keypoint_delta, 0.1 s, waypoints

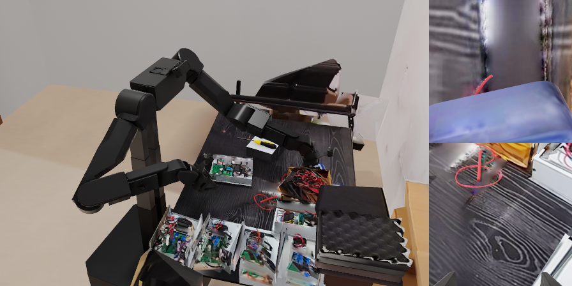R -8 1005 1195, 72 62 30, 38 0 -92, 49. L 477 1171 1471, 43 90 -6, -17 2 -98, 79. Base. Camera 1244, 0 56 83, 100 0 0

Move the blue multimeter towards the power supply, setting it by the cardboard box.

R501499500497502504500502495 L501497499509499536496501458 B500500500
